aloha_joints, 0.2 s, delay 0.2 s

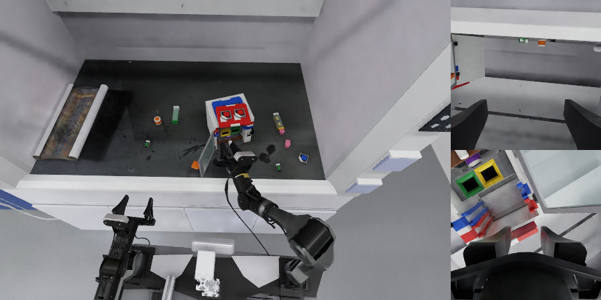R joints 46 96 -48 32 -47 5, 394 -26 159, 93 37 0, -33 83 45, 39. L joints -4 0 3 -1 8 -3, 187 282 90, 99 -8 -7, 7 100 -7, 86. Camera -86 -37 940, 51 2 -86, 6 -100 1
[-0.062, -0.005, 0.047, -0.016, 0.135, -0.055, 1.00, 0.795, 1.678, -0.840, 0.556, -0.815, 0.083, 0.46]

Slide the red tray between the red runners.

[-0.062, -0.005, 0.047, -0.016, 0.135, -0.055, 1.00, 0.735, 1.666, -0.871, 0.494, -0.770, 0.472, 0.46]
